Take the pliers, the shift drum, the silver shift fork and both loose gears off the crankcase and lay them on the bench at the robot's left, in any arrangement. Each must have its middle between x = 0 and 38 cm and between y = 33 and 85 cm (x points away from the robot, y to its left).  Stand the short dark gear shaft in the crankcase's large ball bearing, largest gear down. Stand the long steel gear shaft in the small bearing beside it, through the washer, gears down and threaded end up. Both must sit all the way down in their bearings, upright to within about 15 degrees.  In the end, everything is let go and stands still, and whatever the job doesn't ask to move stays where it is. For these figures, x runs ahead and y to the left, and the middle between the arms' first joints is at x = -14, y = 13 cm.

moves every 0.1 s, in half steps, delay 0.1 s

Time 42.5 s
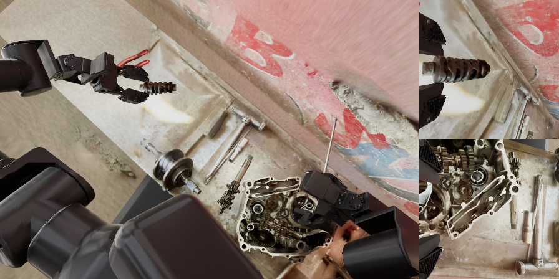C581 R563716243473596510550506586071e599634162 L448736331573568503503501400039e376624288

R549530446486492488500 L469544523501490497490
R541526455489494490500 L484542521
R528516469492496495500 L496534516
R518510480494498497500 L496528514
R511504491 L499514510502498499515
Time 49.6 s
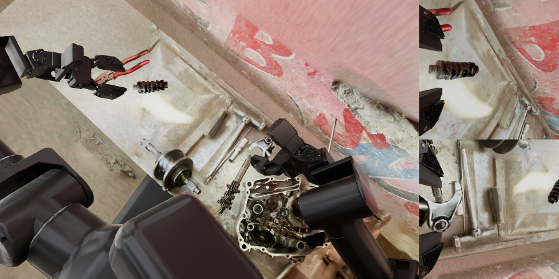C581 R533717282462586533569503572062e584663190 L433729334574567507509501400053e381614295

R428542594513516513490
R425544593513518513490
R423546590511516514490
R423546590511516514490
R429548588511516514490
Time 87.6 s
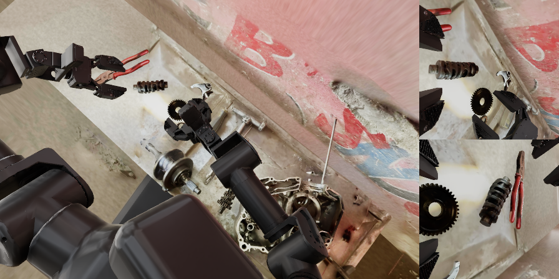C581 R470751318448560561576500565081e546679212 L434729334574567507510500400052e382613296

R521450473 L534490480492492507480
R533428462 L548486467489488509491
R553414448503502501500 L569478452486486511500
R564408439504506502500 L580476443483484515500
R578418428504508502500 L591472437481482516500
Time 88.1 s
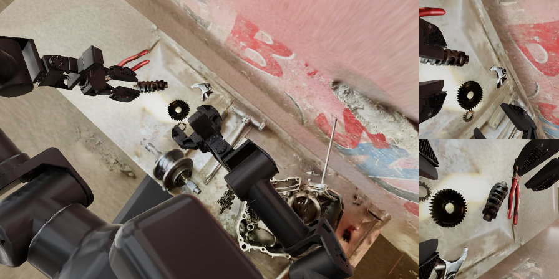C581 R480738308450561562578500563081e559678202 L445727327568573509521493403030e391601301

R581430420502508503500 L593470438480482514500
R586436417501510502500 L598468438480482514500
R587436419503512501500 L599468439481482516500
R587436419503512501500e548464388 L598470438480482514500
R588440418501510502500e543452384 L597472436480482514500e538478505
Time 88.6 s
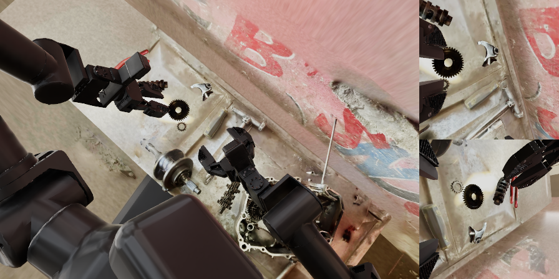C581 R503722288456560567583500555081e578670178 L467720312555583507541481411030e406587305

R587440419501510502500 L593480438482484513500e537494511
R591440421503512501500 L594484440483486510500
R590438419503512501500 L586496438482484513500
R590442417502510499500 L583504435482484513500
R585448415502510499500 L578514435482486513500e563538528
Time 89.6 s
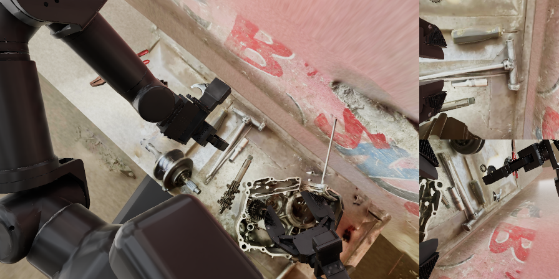C581 R546697244471557577593498536081e592602140 L505724284533594495572471436030e435597314

R543516363495516503500 L562540440486488511500
R540518363497518502500 L563540442486486511500e555578503
R537522374495518503500 L555536444486488511500e538584501
R534520387496516500500 L551534449486488508500
R523512421497510499500 L538522462491492505500
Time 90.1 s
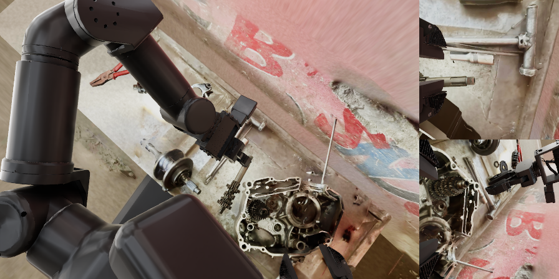C581 R556699214481556580597500524081e589587143 L520733272525596487581472449030e450612315

R515510447497506502500 L524514474495494503500e503552498
R507504477 L510508489e488538503
R502504492 L503504494
hold
hold
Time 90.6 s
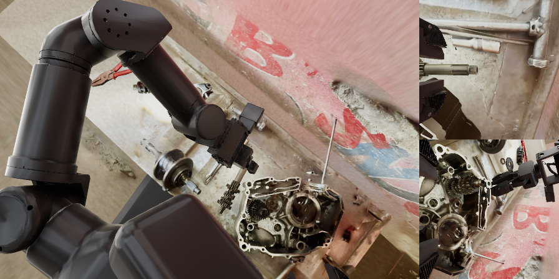C581 R558700205483557580598500520081e589588142 L524736268523596484584472453030e452621314

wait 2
L504510500
L506522499501500502500
L510538494
L512548493500502504500e506560490
L509546492e497564490
L507540489
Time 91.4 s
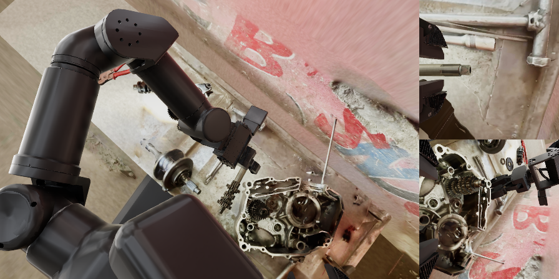C581 R558700205483557580598500520081e589588142 L526743268521597486584474452030e455627313

L507530491
L506524494
L503514494500500500470e495520496
L500506496500500500470e492516498
L500502496499500498478
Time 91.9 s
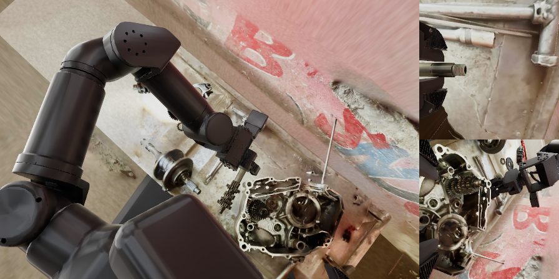C581 R558700205483557580598500520081e589588142 L528749267521597485584474452021e455634311

L499502498500500500481
L499502498500500500481
L499500498500500500481
L496496498502498496490
L495490499505496492490
L487476498513494483490
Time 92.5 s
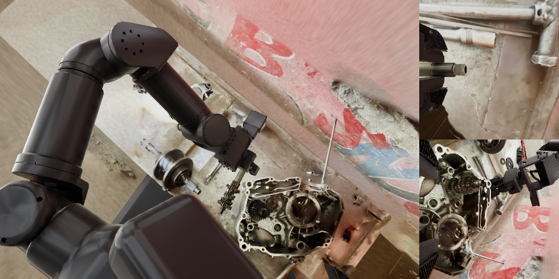C581 R558700205483557580598500520081e589588142 L527748267523596487584473453020e453635311

L481464499520490474490
L476454495524490470490
L473454490526490469490
L474454480526494469490
L474456476526498469490
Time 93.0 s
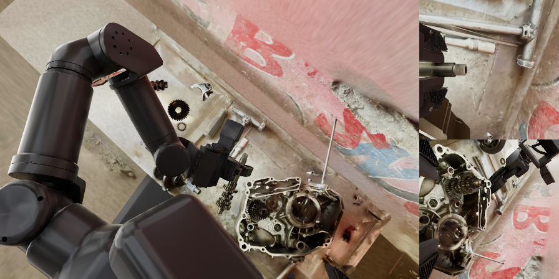C581 R558700205483557580598500520081e589588142 L523738267546588510580463453020e446638312

L479458468526508469490e521544481
L485460462524514470490e519546477
L488464460524518470490
L494464462523520468490
L493466460521524469490
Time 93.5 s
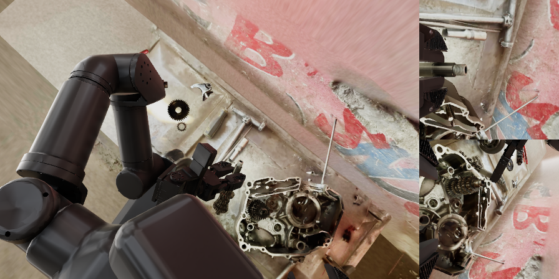C581 R558700205483557580598500520081e589588142 L519727261570568523564456437020e449647308

L494466462519526470490e456530493
L494466462519528470490e447524496
L494466466519526470490
L492454463521528469490
L488442460521530469490
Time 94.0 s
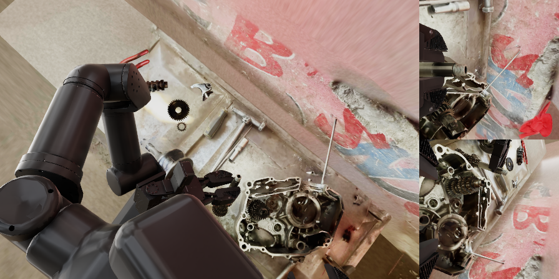C581 R558700205483557580598500520081e589588142 L517719252589543515534457416020e441653306

L487436461519528470490
L487436466519526473490e464484510
L491452477514518480490e468486509
L497464488506510487490
L504476491502506492490
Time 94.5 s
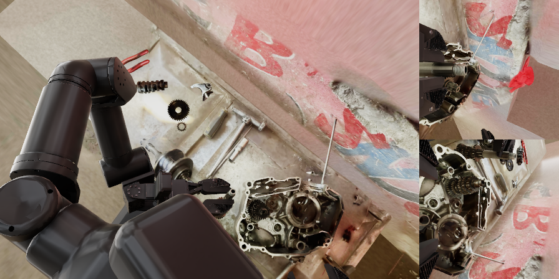C581 R558700205483557580598500520081e589588142 L514708245597523501508467406020e435652307

L503484494
L502488496
L502488496
L501488495
L503488494
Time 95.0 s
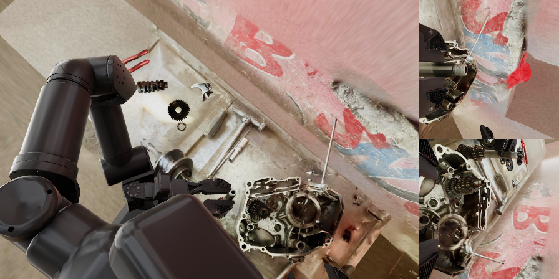C581 R558700205483557580598500520081e589588142 L514706244598521500507469405020e435650308

L503488494
L501488495
L501490495
L503490494
L504490495
L502490496
L502488496
L506476499500506496490
L512464500500512493490
L521434508505524488490
L527410514509536483490
L539388523513544478490
L545386525515548477490e548354523
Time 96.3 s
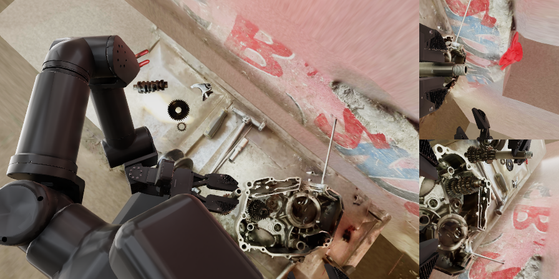C581 R558700205483557580598500520081e589588142 L518694246597514480485473405020e441636313

L556402516514546480490e557378506
L562420510514540480490
L574450496512536481490
L583468484510534485490
L589484473508530486490e548498483
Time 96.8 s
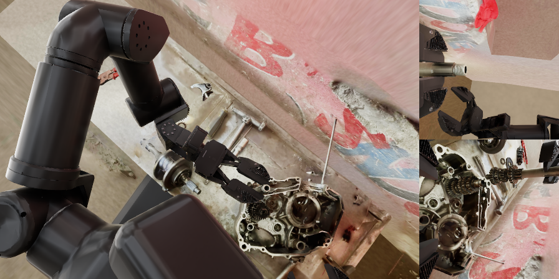C581 R558700205483557580598500520081e589588142 L533677248585505447448489415020e457613313

L587486467506528487490e523516491
L572496469503518489490
L558500461502516487490
L528506458500514493490e502542499
L516506465500508496490e481540507
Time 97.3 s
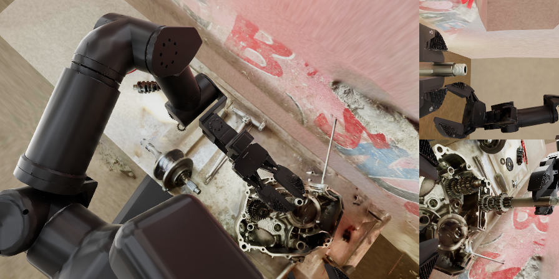C581 R558700205483557580598500520081e589588142 L549679240573503431431498427020e467616309

L510492485497502495490
L507484491497500495490
L503484498
L502486499
L503486498
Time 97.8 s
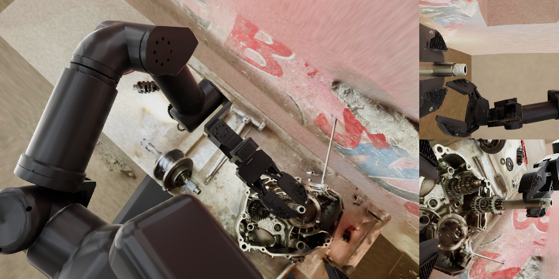C581 R558700205483557580598500520081e589588142 L551681237571503430430499428020e465621310

L503486498
L503486498
L502486496
L502486496
L502488499
L502488499
L502488499
L501488497
L501488497
L502492499
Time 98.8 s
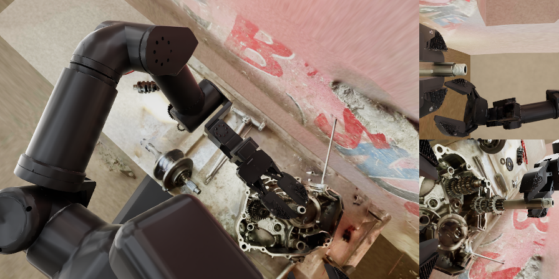C581 R558700205483557580598500520081e589588142 L551680237571502430430499429020e465621310

L502492499
L502492499
L502492499
L502492499
L502492499
L502494499
L500498500
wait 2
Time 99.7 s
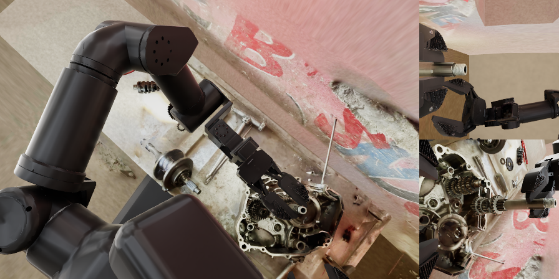C581 R558700205483557580598500520081e589588142 L551679236571501430430499429020e464621310

hold
L497512502
L493524504
L491544508e471548506
L491556508e465562504
L495562508
L495560503
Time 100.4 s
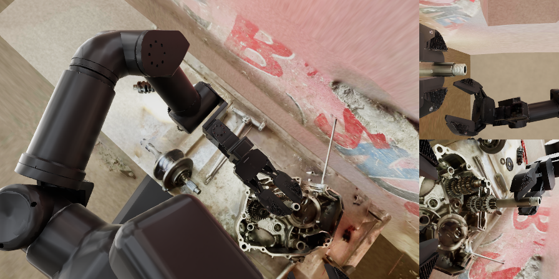C581 R558700205483557580598500520081e589588142 L549688238571501430430500429020e461629310

L493550500
L492538495e478544494
L496526493e475536496
L500524500
L502516499
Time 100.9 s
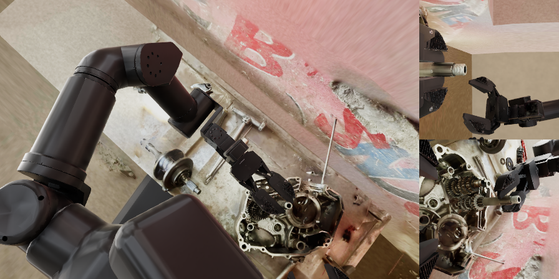C581 R558700205483557580598500520081e589588142 L548698238571501430430499429020e457640308

L501510495
L505504492
L507502491
L503506494e487514498
L502512496e483518498
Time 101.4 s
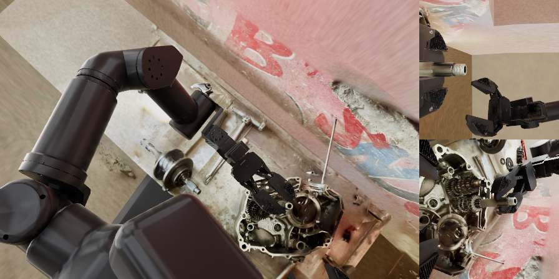C581 R558700205483557580598500520081e589588142 L549699237571501430430500429020e457642308

L500512500
L500510500
L497508499
L497508499
L497508499
L497508499
L497508499
L497508499
L499506498
L499506498
L500506500
L498506501
L497506499
L499498498
L500492500
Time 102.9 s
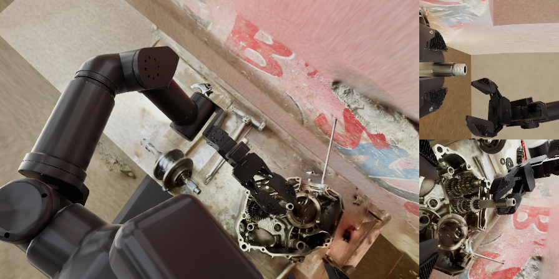C581 R558700205483557580598500520081e589588142 L549700237571500430430500429020e456644307

L499482498
L502468499
L503460501
L504456502
L504460502e484476512
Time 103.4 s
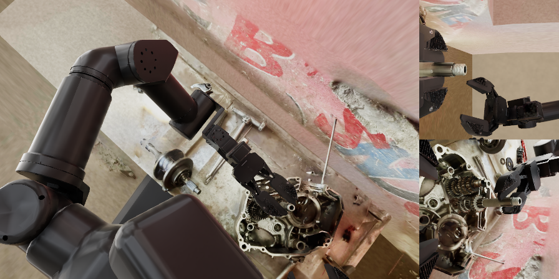C581 R558700205483557580598500520081e589588142 L549695237571502430430499429020e455640309

L504466502e484482509
L503478501
L503486498
L503492498
L502492499
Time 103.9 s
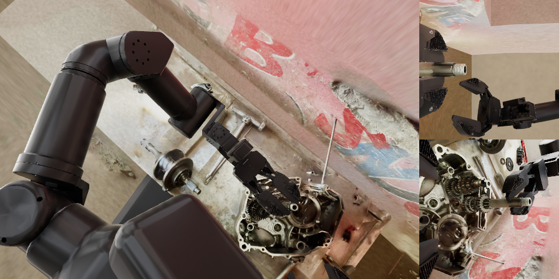C581 R558700205483557580598500520081e589588142 L549691237571502430430499429020e453637311

L502492499
L502492499
L502492499
L502492499
L502494499
L502496499
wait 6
L500508500
L500518500
L499528498
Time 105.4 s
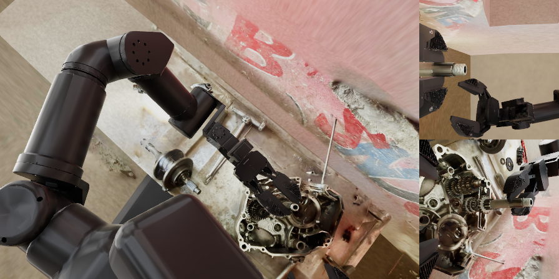C581 R558700205483557580598500520081e589588142 L550691237572501430430499428020e453637311

L498532497
L498530497
L498528497
L498522497
L498516497
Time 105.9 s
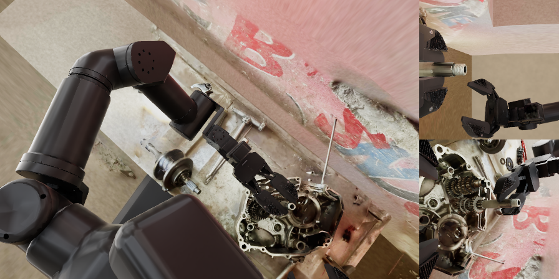C581 R558700205483557580598500520081e589588142 L550698237572501430430499428020e454642309

L496510498
L496508498
L496508498
L497510499e487510498
L498510497e487512498
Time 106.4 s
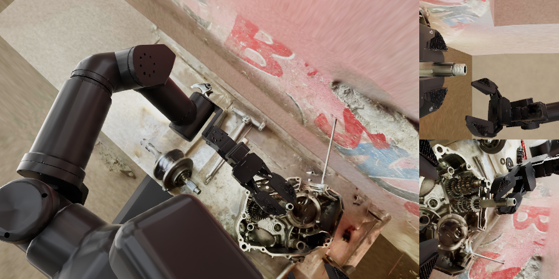C581 R558700205483557580598500520081e589588142 L549700237571501430430499429020e454644308

L498512501
L499510503
L498510501
L498510501
L498510501
